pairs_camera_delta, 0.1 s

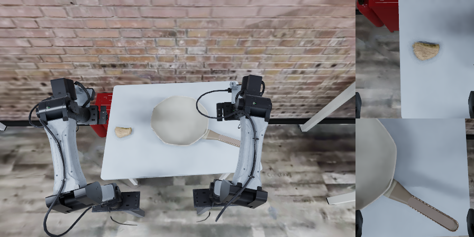R 216 -24 764, -1 4 100, 100 -4 1, 98. L -335 -7 752, -2 7 100, 100 -4 2, 98. Camera 950, 1 -51 -86

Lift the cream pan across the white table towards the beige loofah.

R: position x=+0 y=+2 z=+2 rotation rx=+0.3 ry=-1.2 rz=-1.5 grip=-27 | L: position x=+2 y=+1 z=+5 rotation rx=+0.3 ry=-1.6 rz=-2.2 grip=-11
